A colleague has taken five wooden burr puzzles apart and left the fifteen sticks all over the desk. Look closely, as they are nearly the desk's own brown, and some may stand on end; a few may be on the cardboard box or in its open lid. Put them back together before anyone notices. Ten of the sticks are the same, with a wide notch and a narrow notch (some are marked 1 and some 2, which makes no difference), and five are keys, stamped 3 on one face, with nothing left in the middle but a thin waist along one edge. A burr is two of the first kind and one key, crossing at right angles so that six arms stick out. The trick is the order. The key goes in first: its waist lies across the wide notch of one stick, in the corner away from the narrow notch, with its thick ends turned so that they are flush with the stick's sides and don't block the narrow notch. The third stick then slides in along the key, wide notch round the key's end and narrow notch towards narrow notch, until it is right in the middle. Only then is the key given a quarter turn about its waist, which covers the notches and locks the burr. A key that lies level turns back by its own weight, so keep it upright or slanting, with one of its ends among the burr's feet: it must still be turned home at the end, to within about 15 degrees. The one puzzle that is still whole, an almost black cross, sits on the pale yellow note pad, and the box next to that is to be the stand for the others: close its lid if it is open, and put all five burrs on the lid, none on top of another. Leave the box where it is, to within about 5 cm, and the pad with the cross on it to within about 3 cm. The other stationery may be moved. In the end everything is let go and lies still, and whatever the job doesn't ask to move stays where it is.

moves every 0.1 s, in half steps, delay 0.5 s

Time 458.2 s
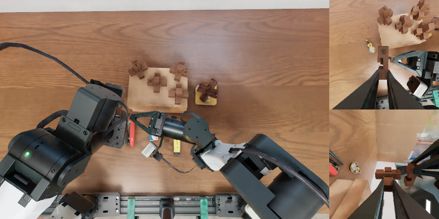C576 R477634284404500527497401490018 L470621280508591542597502477018

L497494498
L496492500
L496492500
L496492500
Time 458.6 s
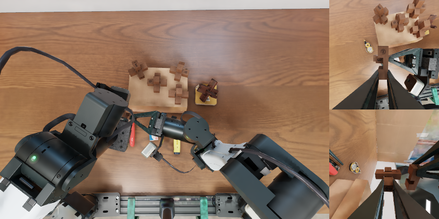C576 R477634284404500527497401490018 L472621278509590542597502475018

L496492500
L496492500
L497494501
hold
hold
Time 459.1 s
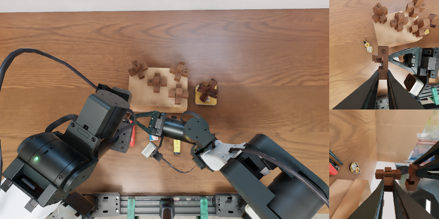C576 R477634284404500527497401490018 L472622278508590542597502475018

hold
hold
L502506501505502496490
L502512501509502493490
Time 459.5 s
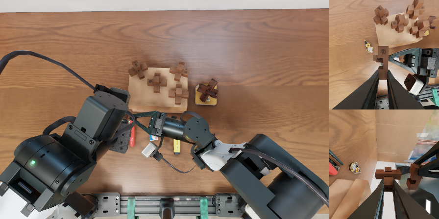C576 R477634284404500527497401490018 L472621278508590543597503476018

L498516499510502495490
L498514499507502497490
L498516499507502497490
L500516500508502495490
L498512499
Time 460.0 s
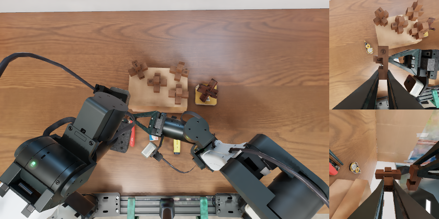C576 R477634284404500527497401490018 L472621279510588546597502476018

L499506497
hold
hold
hold
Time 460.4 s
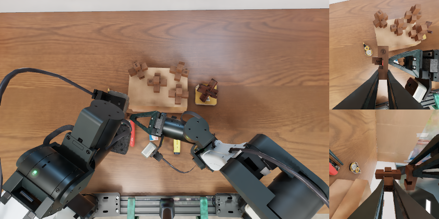C576 R477634284404500527497401490018 L472624279513585551597499476018

hold
L500506500498500503490
L501512503495500504490
L501516503494500506490
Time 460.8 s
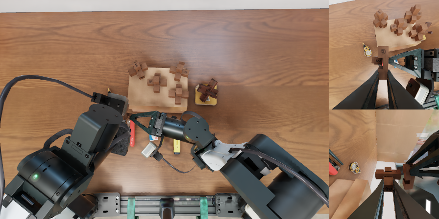C576 R477634284404500527497401490018 L472624278514584552597499476018

L501520503491500507490
L501520503491500507490
L502522504491500507490
L501522503491500507490
L501518503492500505490
L493512503495500504490
L489508503
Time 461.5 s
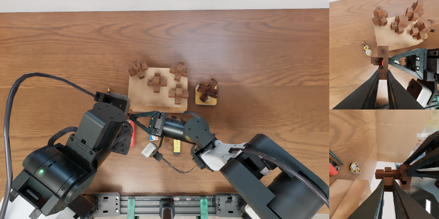C576 R477634284404500527497401490018 L472627279512586549597500476018

L490506501
L492506502
L493504500
L495504501
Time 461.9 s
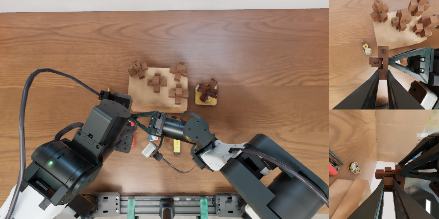C576 R477634284404500527497401490018 L473629279510588547597502476018

L495504501
L495504501
L497504501
hold
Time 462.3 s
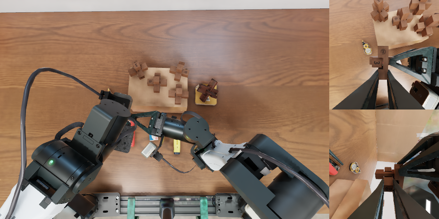C576 R477634284404500527497401490018 L472629279510588547597502475018

hold
hold
hold
L502502497
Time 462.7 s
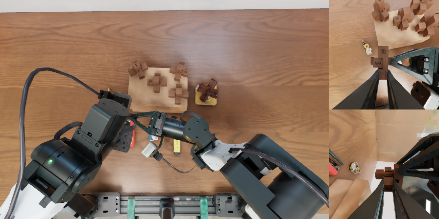C576 R477634284404500527497401490018 L472629279509588546597503475018

L503500495500502500490
L503498495
L503498495
L504496498
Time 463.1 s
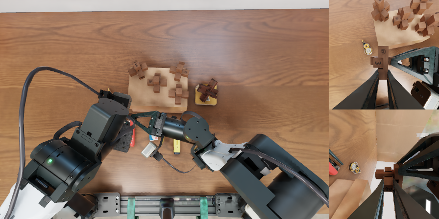C576 R477634284404500527497401490018 L472630279510588546597502475018

L504496498
L502498497
L504496498
L502496497
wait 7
L501502503
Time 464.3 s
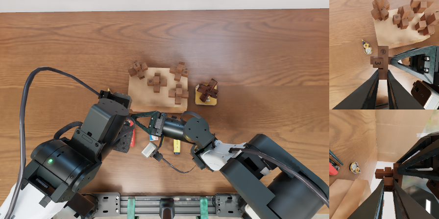C576 R477634284404500527497401490018 L472630279510588546597502475018

hold
L501506503499500502490
L501506503
L501510503496500502490
L501514503
L503514502
L505512503
L503510502
L502510504
L501508503
L501508503
L501508503
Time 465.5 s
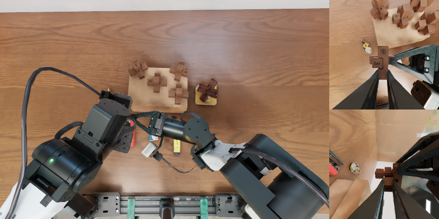C576 R477634284404500527497401490018 L472630279510589545597503474018

L501508503
L501506503
L499506502
L500506500
R499498497 L500504500
R499498497 L498504499
